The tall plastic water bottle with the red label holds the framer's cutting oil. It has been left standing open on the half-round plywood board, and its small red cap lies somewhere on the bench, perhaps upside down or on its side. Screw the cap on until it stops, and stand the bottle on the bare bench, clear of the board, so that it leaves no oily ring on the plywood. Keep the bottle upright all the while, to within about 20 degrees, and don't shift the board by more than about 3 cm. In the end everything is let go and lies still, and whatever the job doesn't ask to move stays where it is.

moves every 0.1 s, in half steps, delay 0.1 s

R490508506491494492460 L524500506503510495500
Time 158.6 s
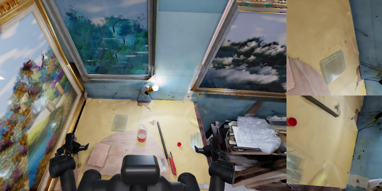C549 R611761359472558576594500535107e594746246 L394764363533560573592499460107e413754254

R481514511482490484460 L546500514507520489500
R461524519471480472462 L579502523512536483500
R452530524462474464482 L601502530515546477500
R447534526457470461494 L608504532515548474500
R448534528458470459500 L609502534515550474500e488502544
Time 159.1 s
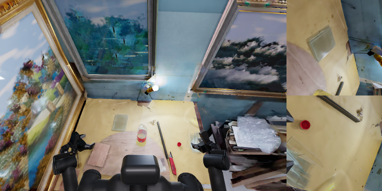C549 R604767362477580556587491548063e606738255 L411764367560547565576492436107e413755258

R451536528458470459500 L611500533515550474500e487502553
R452536527458470459500 L609502531516550476500
R458534527458472459500 L611502530518550475500
R458538527453470456500e486426673 L611502533515550474500
R460542531449468449500e453446680 L611500533515550474500
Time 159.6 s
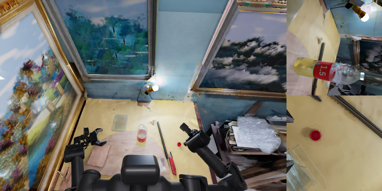C549 R590777367495598520569489572062e618720288 L441765375593520532534491406107e414755276

R463548534446464441500e423448692 L612498531515550474500e512488608
R463556534441460435500e400442698 L614498530515546477500e518482605
R471554537438458429500e373436697 L611502527513542481500
R490550537453464438500e382452656 L592498520508524488500
R506542539469474448500e399472610 L570496515502508496500
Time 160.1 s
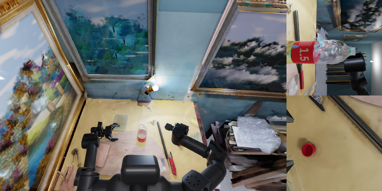C549 R580789370518598489551500586062e607715313 L465765380600501499499500400107e419754296

R516518528490488469500e444486552 L534498506e490496503
R511504509498498491500 L514498501e483494501
R504498502
hold
hold
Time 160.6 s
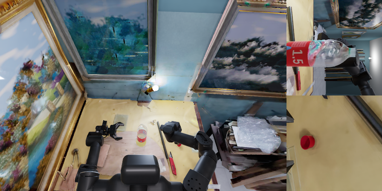C549 R582792374536592483543500590062e596712325 L472765381600500497497500400107e421753299

hold
R506512498500500500488 L522498495
R510524497500500500488 L542496488
R515542493500500500491 L577498477
R518554490 L599500475e509512477
R514552488 L609500477e514510486
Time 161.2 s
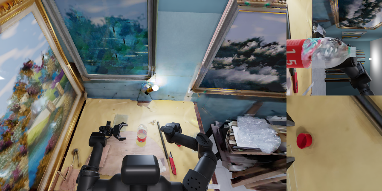C549 R585799373537592483543499590050e596716324 L485763380600500499499500400107e424755297

R508544491 L606502477
R503534497 L591502484
R503530497 L575500490
R502522499 L547500494e501498507
R499516498 L531498497e489494509
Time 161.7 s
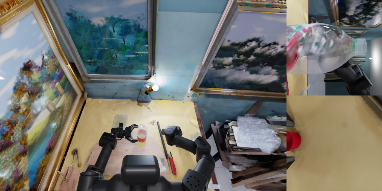C549 R586808372537591483543500590050e595721322 L505764377600499498498500400107e428756296

R499508498500500500460 L512500498501500502460
R497502500500500500460 L506500498500500500460
R498500501500500500461 L502500499500500500461
R498500501500500500468 L502502499500500500479
R501500502500500500468 L500502497500500500479
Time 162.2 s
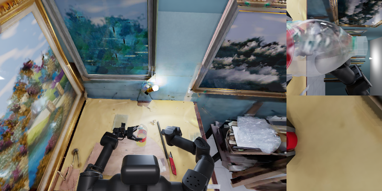C549 R586809372537591483543500590032e595722321 L507763377600500498498500400082e427756297

R500500500500500500468 L499502498500500500479
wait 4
R500492500504500507490
R498484501507500515490
R500482503518500537490
R496484501526500556490
R504482499531502562490
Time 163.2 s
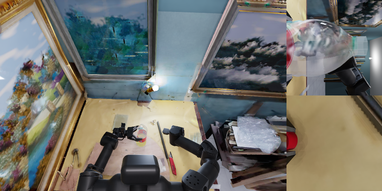C549 R585806373519598491542500591032e603721313 L507763376600500498498501400082e427756297

R502482499531502562490
R505482496529502562490
R513482497529502559490
R517498496529504559490
R520514493529504559490e506520435
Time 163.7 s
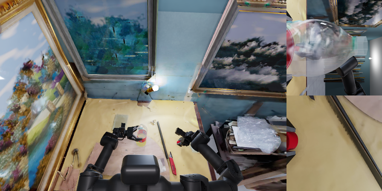C549 R583801374462591518542500591032e619720288 L507763376600500498498501400082e427756297

R518524490526504559490e480552454
R512526490524504560490
R510526494526504559490
R509524498527504561490
R508520504515506534490
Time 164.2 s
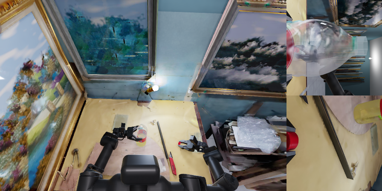C549 R584804372421551535541500591032e612733281 L507763376600500498498501400082e427756297

R506516510506506510490
R505502509503502503514
R503500503501500502514
R501498502500502500513
hold
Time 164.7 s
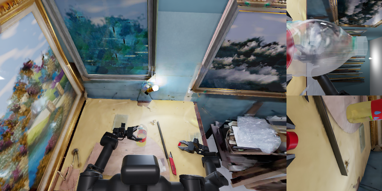C549 R584807373417541539543500590043e603740288 L507763376600500498498501400082e427756297

hold
hold
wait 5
R501502502495500488500
R500502500489500478500
R495500497482496460500
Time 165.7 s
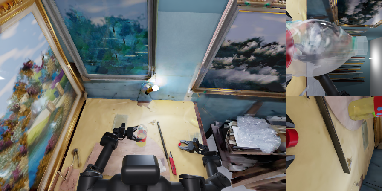C549 R586807374422549539545500589045e608736285 L507763376600500498498500400082e427756297

R491506492476496450500
R488502492474494447500
R485502492474494447500
R487500497474496447500
R489500499475496448500
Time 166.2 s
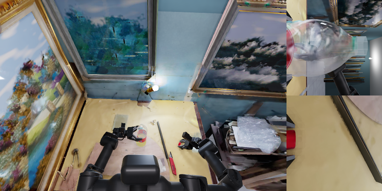C549 R586809373456587522545500589045e617725285 L507763376600500498498500400082e427756297

R488498502475496448500
R485496504475496448500
R484496506478496448500
R485498507476498447500e441514591
R487500506481498459500
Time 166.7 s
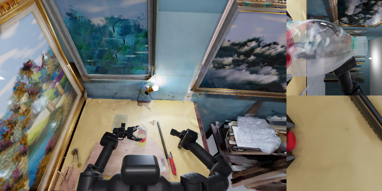C549 R586809372498600501544500590045e611725298 L507763376600500498498500400082e427756297

R488500507486498470500
R503500503492498484460
R498500504498498494460
R503500500499500498466
R499500498500500500468
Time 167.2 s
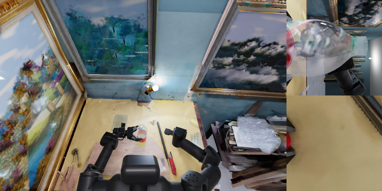C549 R585809373516598493543500590033e604726309 L507763376600500498498500400082e427756297

R497500500500500500468
R500500500500500500468
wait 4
R498472501 L502492499500502500490
R494444502 L502484499500504500490
R481404508498486523490 L502474496500514500490
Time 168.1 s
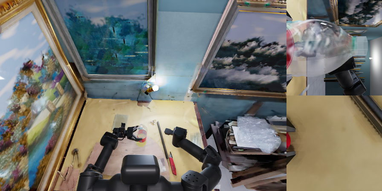C549 R585806372515598492544500590032e605724309 L507763376600500497497500400082e427755297

R468380508496474545490 L502464496500520497490
R467362520498472554490 L503458497502522496490e487476547
R456364519498470557490 L505454496505522496490e487474547
R449370520498470557490 L505464488506524498490
R447374521496472555490 L509468482505524496490
